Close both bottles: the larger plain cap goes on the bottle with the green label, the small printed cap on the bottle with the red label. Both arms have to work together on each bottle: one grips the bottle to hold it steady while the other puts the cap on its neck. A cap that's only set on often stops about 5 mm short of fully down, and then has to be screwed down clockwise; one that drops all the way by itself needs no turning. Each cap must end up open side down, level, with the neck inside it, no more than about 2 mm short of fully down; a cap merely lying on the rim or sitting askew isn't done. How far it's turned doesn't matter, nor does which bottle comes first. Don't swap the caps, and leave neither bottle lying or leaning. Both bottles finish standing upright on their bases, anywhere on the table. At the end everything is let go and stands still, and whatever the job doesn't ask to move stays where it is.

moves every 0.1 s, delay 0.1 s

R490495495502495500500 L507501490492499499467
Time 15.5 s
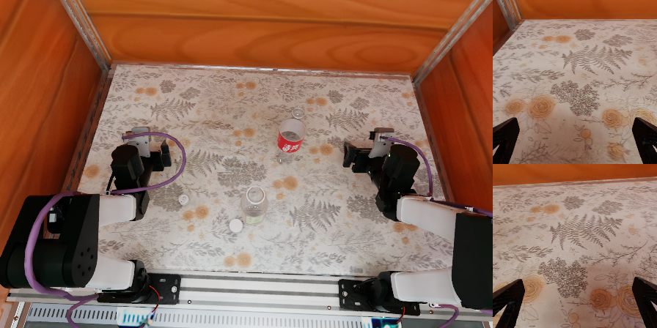C564 R587673354496545589600504503092 L431674355494542591600502505091

R480490490504491501500 L515502480483499497467
R471485485507486502500 L521500473477498496482
R465476485510483502500 L521497471475497496500
R463470487513482502500 L518504468471495496500
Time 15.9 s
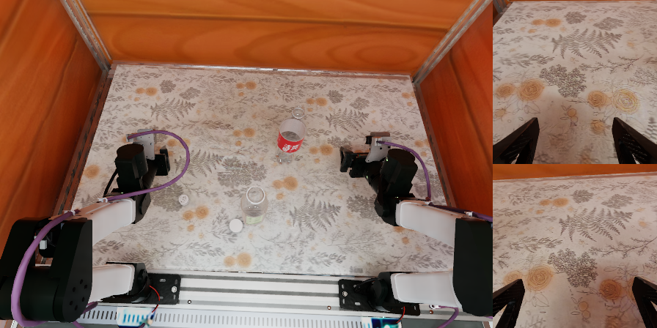C564 R582674351490546588599506509092 L437674350498553585600501502059

R463467488514482502500 L516512461467494497500
R462467487514481502500 L515513458466493497500
R463467486514481502500 L515510456467493497500
R463467485514481502500 L515506456468493497500
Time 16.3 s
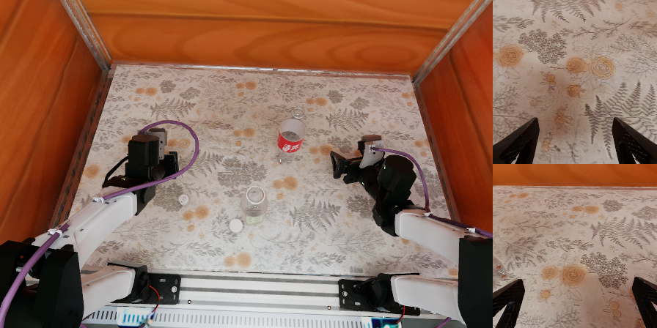C564 R572669347475539589597507524092 L445675342499575566600498503059

R462468484514481502500 L515504456469493498500
R462469484514481502500 L516503456468494498500
R463469484514481503500 L516506455467494498500
R474474488512486502500 L509507463474495499500
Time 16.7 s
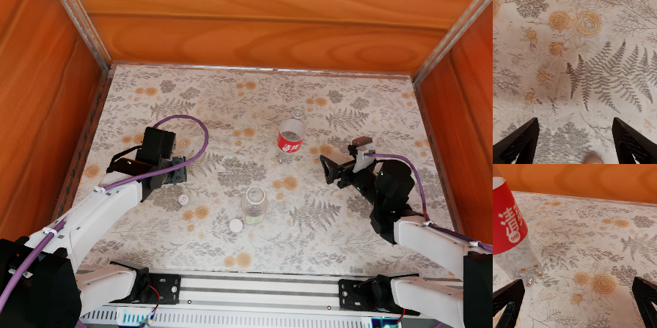C564 R562664342460532586591506541092 L451675333500590544600497506059

R476474488512487502500 L510506463476495499500
R476475489511488502500 L511504465477496498500
R475475488511487502500 L514501469478497497500
R482478491510490502500 L510499476484497497500
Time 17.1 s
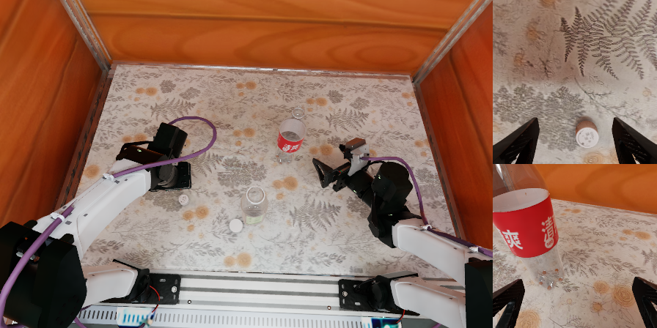C564 R555661340450527582586505551092 L454677325498597525600499510059

R485478492510492502500 L508499477485497498500
R486479492510492502500 L508499478486498498500
R485480491509492501500 L509498480486498498500
R486480492509492501500 L508498481487499499500
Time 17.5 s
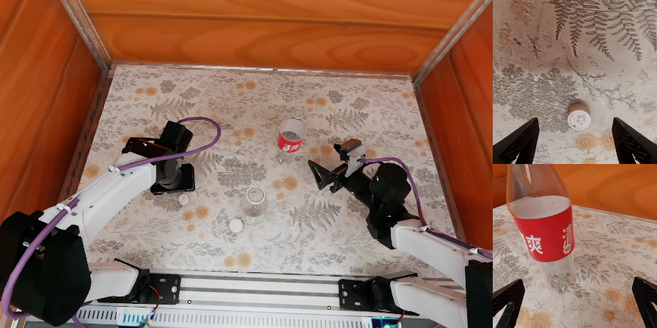C564 R551659338445524580583504556092 L456678321500599515599499512059

R487480492509493501500 L507497481487499499500
R487481492508493502500 L507497481487499499500
R487481493509493502500 L507497481487498499500
R489482494508494502500 L505497483489498499500
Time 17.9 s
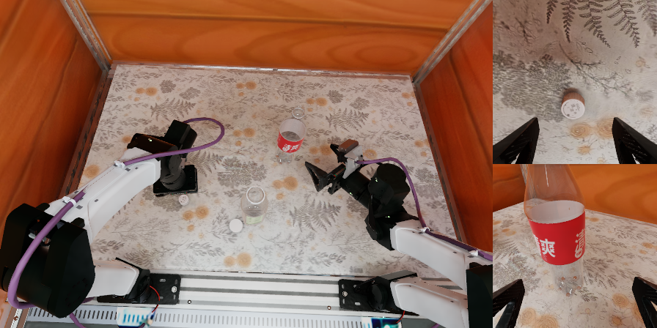C564 R548657337441522578580503559092 L458678319500600507599499512059

R492483495508495501500 L503497485491499499500
R494485496507496501500 L501497488493499500500
R495486496507496501500 L501497489494499500500
R495486496506497501500 L501497490494499500500
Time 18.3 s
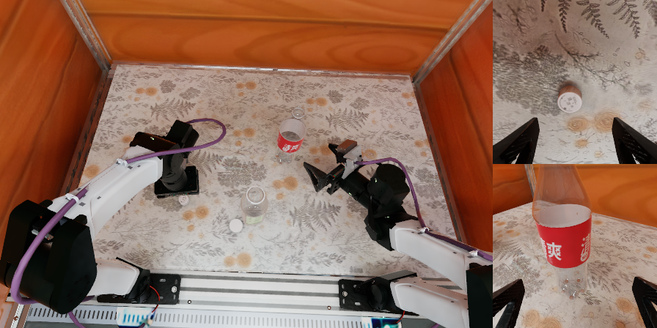C564 R547656336440520577579503561092 L459678317501600504599498513059

R495486496506497501500 L501497490494499500500
R495486496506497501500 L501497490494499500500
R496487497506497501500 L501497490494499500500
R496487497506497501500 L500497490494499501500
R496487497506497501500 L500497490494500501500
R496487497506497501500 L500497491495500501500
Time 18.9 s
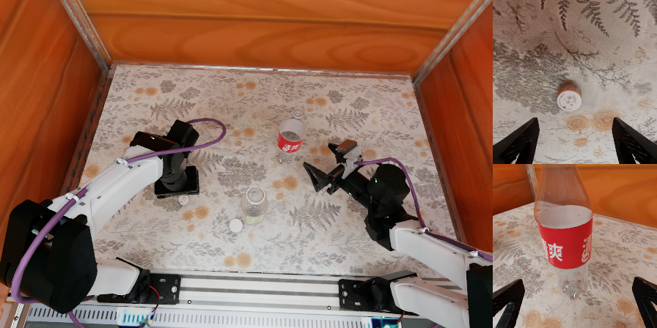C564 R547656336439520577579503561092 L459678317501600503599498513059

R496487497506497501500 L500498492495500500500
R497488497505498501500 L500498492496500500500
R497491498504498501500 L500497493496500500500
R498495498 L500498493496500501500
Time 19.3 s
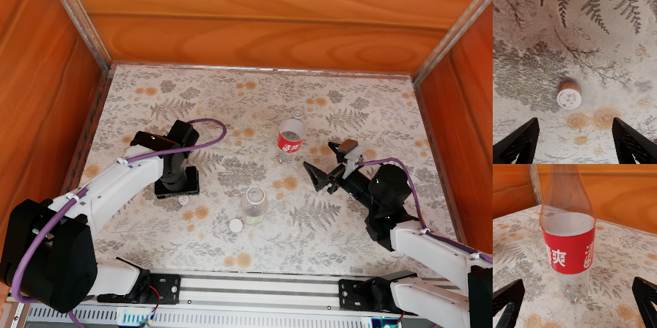C564 R547653336438517577578501563092 L459678316501600502599498513059

R498499499 L500498493496500501500
L500498493496500501500
L499498493496500501500
L499497493496499501500
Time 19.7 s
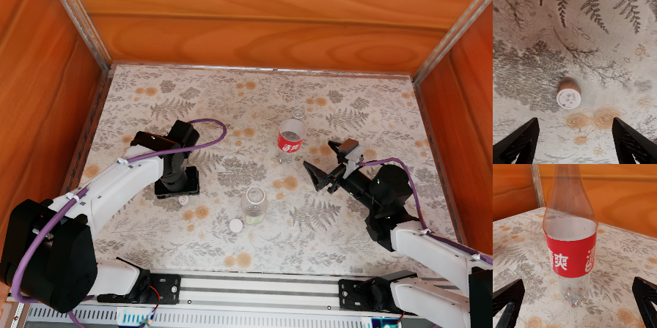C564 R546652336437515576577500563092 L460678316501600502599499513059

L499498494497499500500
L500498495
L500499495
L500499495
L500498495
L499499495
L499499495
R489504509 L498507495
R478507519 L496515496497498500500
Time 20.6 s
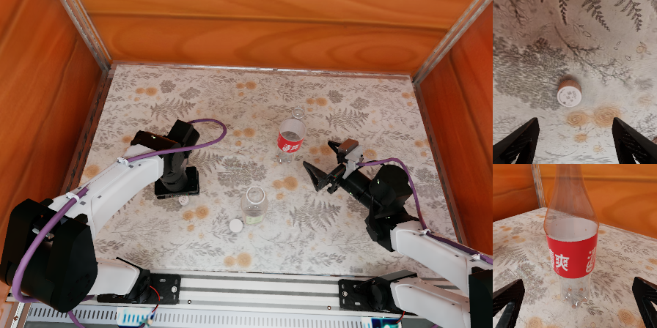C564 R546652336437515576577500564092 L460678316501600501599499513059

R479506521 L496517496497498500500
R481496530503504501500 L495522496
R484487534506506502500 L495522497
R482489535505506502500 L495522499
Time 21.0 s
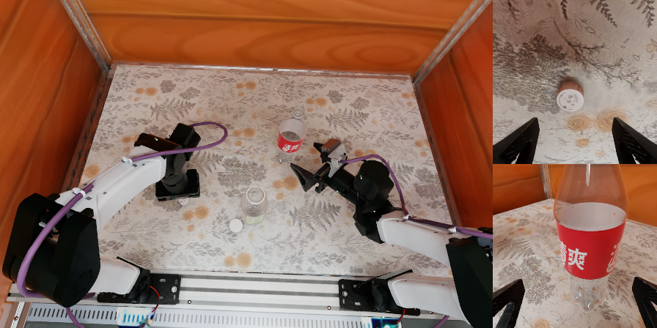C564 R538658338434519572574501568092 L459682315500600499599500514059

R489490527504506502500 L497517499500498500500
R493491524503506502500 L498515500
R494491523503506502500 L498513500
R493493524502505502500 L498514498
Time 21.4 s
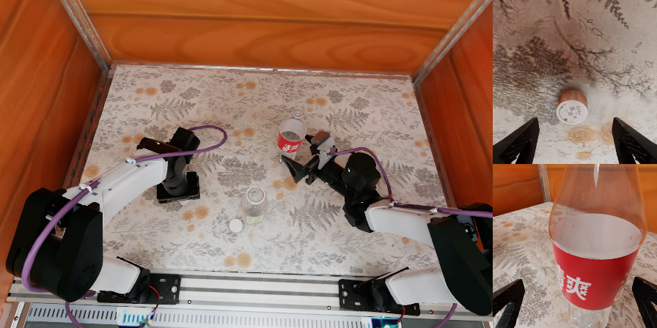C564 R533658344434518573574499567092 L459686315501600499599500515059

R494494523501505502500 L497513497
R495494521501505502500 L497512497
R495494519501505502500 L497511497
R495494518501504502500 L497511497
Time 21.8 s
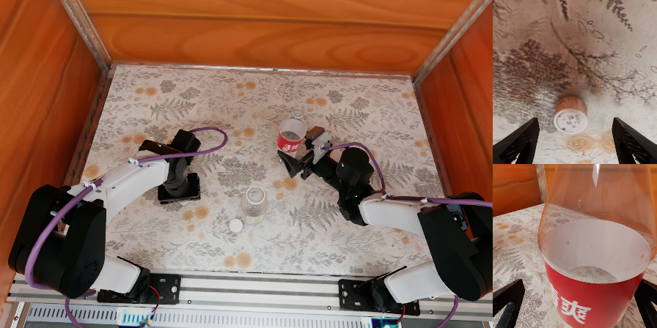C564 R530659347435518574575499567092 L459688316501600500599499515059

R496495518501504502500 L497511496
R497495518501504502500 L497511496
R498494516501504502500 L497509496
R499494513501504502500 L497507496
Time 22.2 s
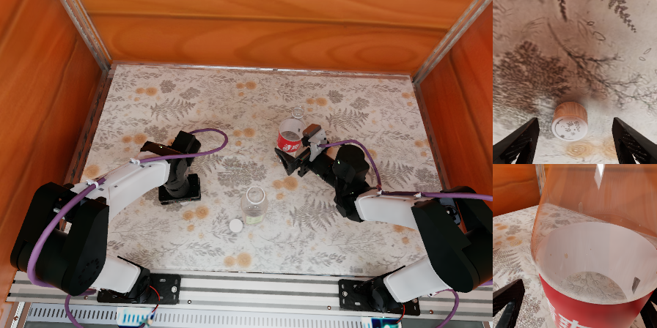C564 R529659349434518573574498567092 L459689316501600500599499515059

R500493512501504502500 L497506496
R501493512501504502500 L496506496
R501494512500504502500 L496506495
R501494512500504502500 L496506495
R501494512500504502500 L496506495
R501494512500504502500 L496506495
R501494512500504502500 L496506495
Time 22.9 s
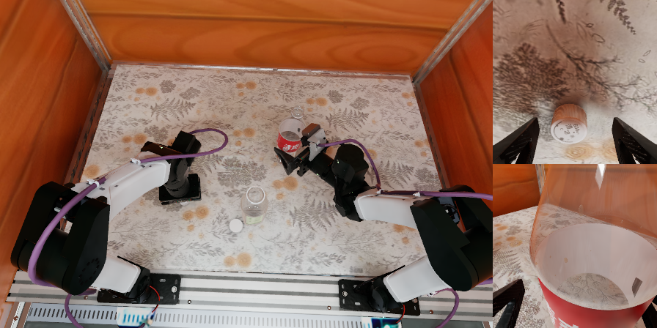C564 R529659350434517573574498567092 L459690316501600500599499515059

R501496510500504502500 L497505496
R502500506499503501500 L498503498
R502502503
R501501502
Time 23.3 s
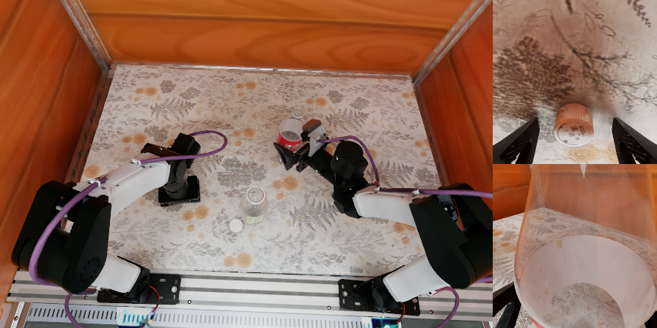C564 R529658352436516576576499565092 L458691315500600499599500515059

hold
hold
R501500501500501500492 L499500499500500500492
R501500501500501500492 L500500500500500500492
R500500501500500500484 L500500500500500500484
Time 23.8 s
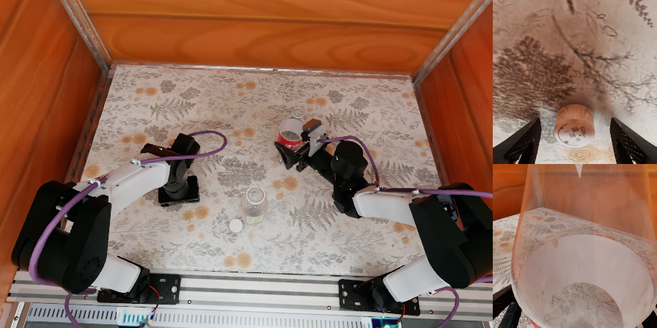C564 R529658353437516576577499564086 L458691315500600499599500516054

R500500500500500500484 L500499500500500499484
R500500500500500500484 L500499500500500499484
R500500500500500500484 L500499500500500500484
R500500500500500500484 L501499500500501500484
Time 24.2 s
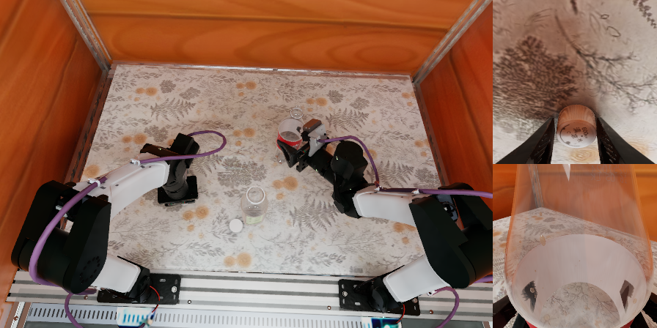C564 R529658353437516576577499564069 L458691315500600499599500516031

R500500500500500500484 L501499500500501500484
R500500500500500500492 L501499500500501500484
R500500500500500500492 L501499500500501500492
R500500500500500500492 L501499500500501500492
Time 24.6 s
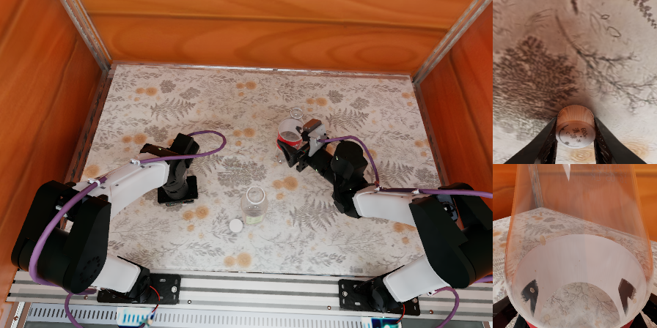C564 R529658353437516576577499564068 L458691315500600499599500516028

R496500497503500497490 L504485501501500499492
R493499493506500494490 L507470501501499498490
R490499490509500492490 L509456502502499497490
R494499492508500492490 L508458503503499497490
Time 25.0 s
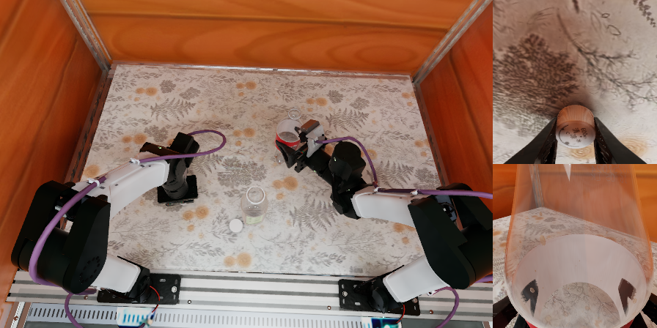C564 R528658352437516576577498564068 L458691315500600498599500517028

R496499491509500491490 L513456501503498496490
R498499491510501490490 L517457497502497495490
R495499487511501489490 L523452498503495494490
R497499488509501491490 L519459499503496494490
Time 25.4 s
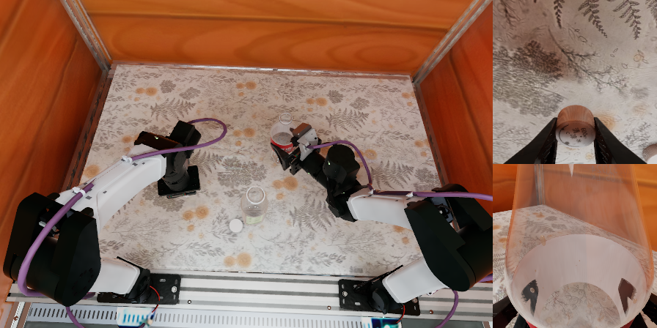C564 R524657350437515577576488564068 L461680317503600501598497518028

R499500488509501491490 L519458498503495494490
R499501488510501490490 L520458498503494493490
R498502486511501489490 L525452499504494492490
R499501488510501491490 L520459499505495493490
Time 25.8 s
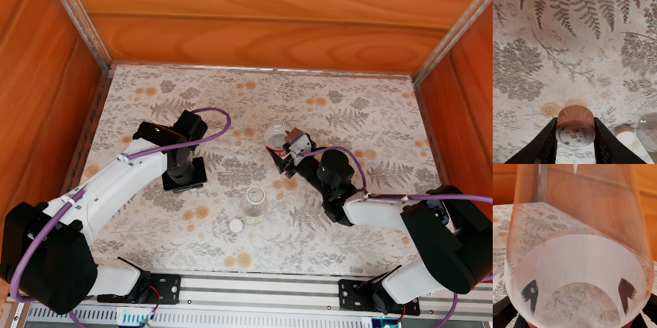C564 R521657348438514577574476563068 L468669319509599505597490523028

R500502488510501491490 L519458499505494493490
R499504488510501490490 L520457498504494493490
R497506486511501489490 L525450501506493491490
R498506489509501491490 L520459500505495492490
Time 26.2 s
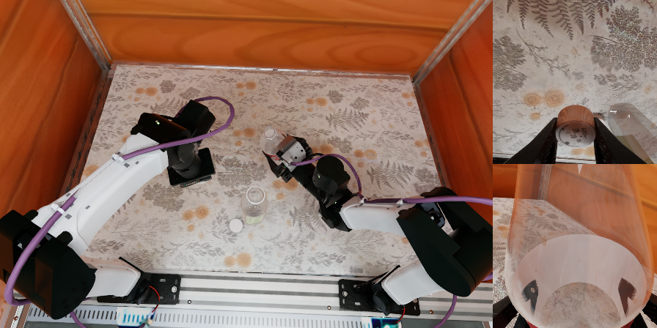C564 R518657345439513578571465561068 L475659320515598511595483527028

R499508490509501491490 L520461498504494492490
R500509491509501490490 L521460498504494492490
R498510488510501489490 L527453501506493491490
R500509490508501491490 L521462501505495493490
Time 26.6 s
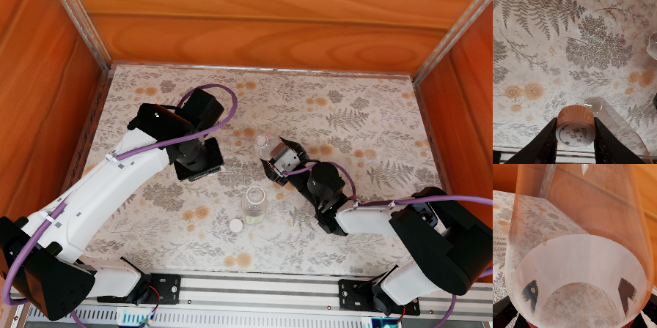C564 R515658342439511579568455558068 L482648322521596516592475531028

R503507493505501494490 L521466501504494493490
R506505496503502496490 L523469501503493493490
R506504496502501497490 L528465503504492492490
R506505496502501497490 L523470504505493493490
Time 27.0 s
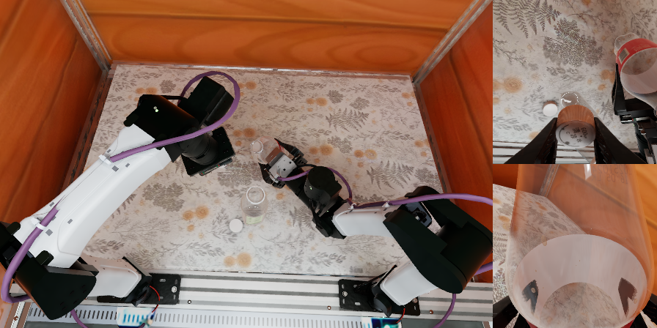C564 R514659341440510579566450556068 L489638322528594522588466534028

R505506495501500497490 L520476504505493493490
R505506495 L518482504504493494490
R505506495 L520483507505494494490
R505506495 L519482509507494494490
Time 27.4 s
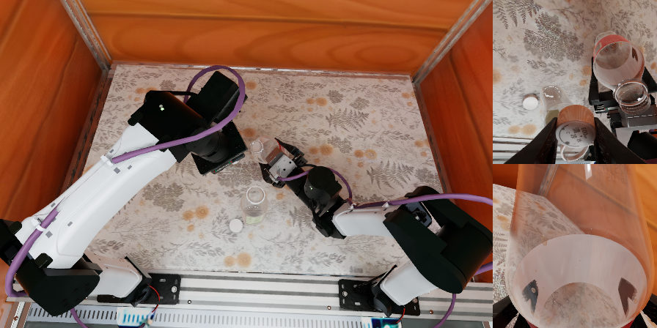C564 R514658341440510580566449555068 L496633321532592524584461538028

R505506495 L516482511508495494490
R505506495 L514481512508495495490
R505506495 L514481513509495495490
R504504496 L514481514509496495490
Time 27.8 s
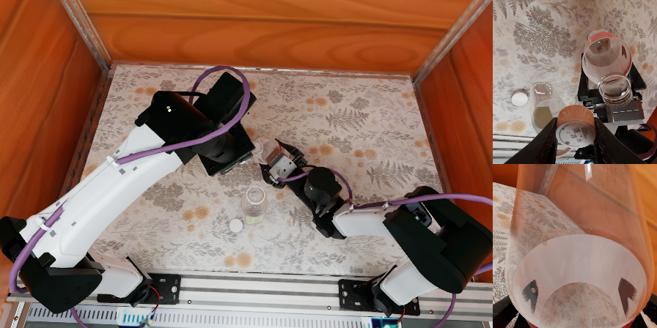C564 R515659341440511580565448556068 L499632321534590525581458541028

R503502498 L513482513509496495490
R502502499 L513482513509496495490
R501501499 L511483512509497496490
L509484511508498497490
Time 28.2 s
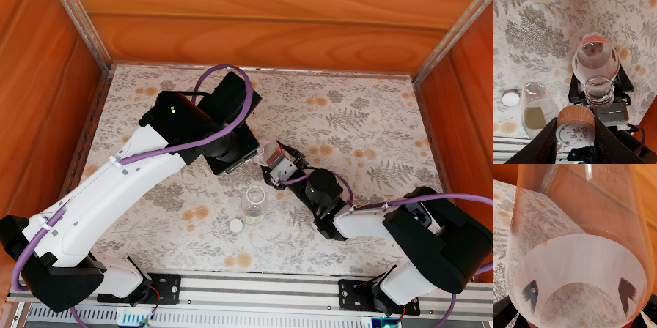C564 R515660340440510580565447555068 L502631322536589528579455542028

L507485511508498497490
L506485511508498497490
R501502500 L505485510507499497490
L505486510507499498490
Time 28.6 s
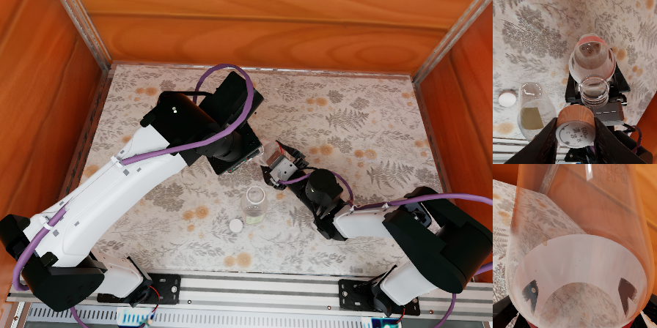C564 R515660340440510580565447555068 L502631322536589529578455543028

L505486510507499498490
L505486510507499498490
L505486509507499498490
L504486509507499498490
L504486509507499498490
L504486509507499498490
L504486509507499498490
L504486509507499498490
L504488508506499498490
L504492506505499498490
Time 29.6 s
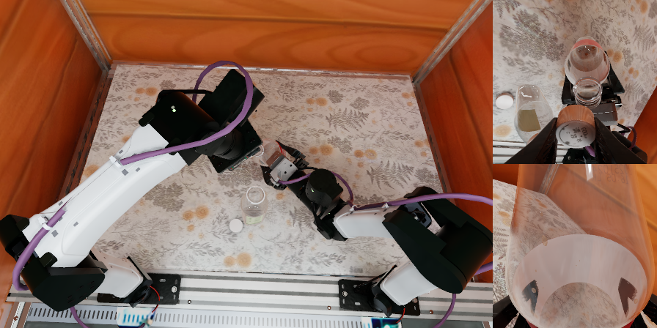C564 R515660340440510580565447555068 L503629323536588531578453542028

L502496503
L501497502
L501498501
hold
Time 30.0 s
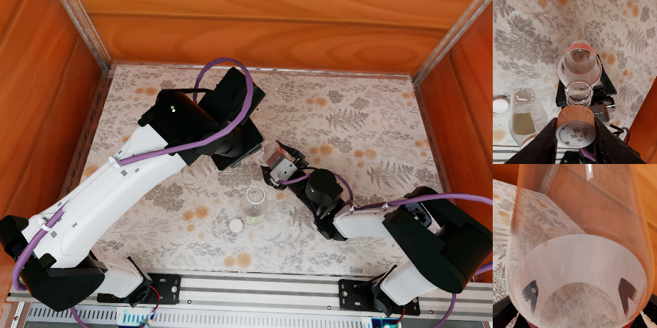C564 R515660340440510580564447555068 L504628325537586534577451541028

hold
L505505503
L508511505
L509515506
L507519505
L505519505
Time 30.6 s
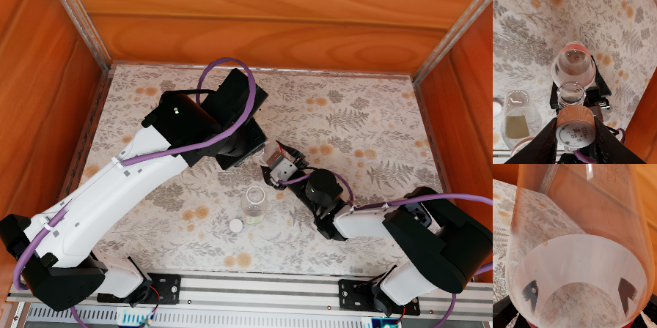C564 R515660340440510580564447555068 L506628326539585535576449540028

L504516504
L503515503
L503516503
L503517503
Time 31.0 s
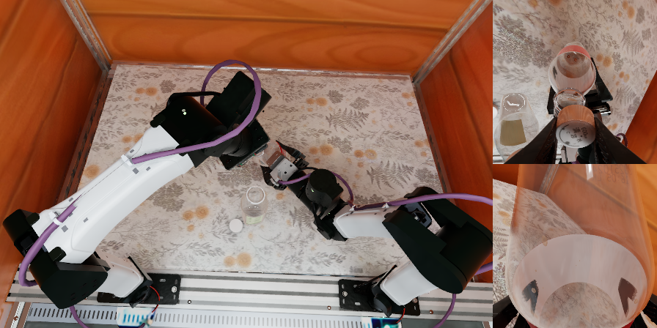C564 R515660340440510580564447555068 L507631327539585536576448540028

L502515502
L502515502
L502517502
L503517502
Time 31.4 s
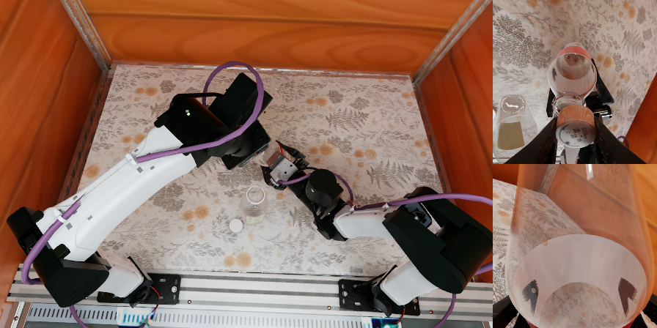C564 R515660340441510580565447555068 L508632328539585536576449540028

L503516502
L504511504
L503508503
L502506502
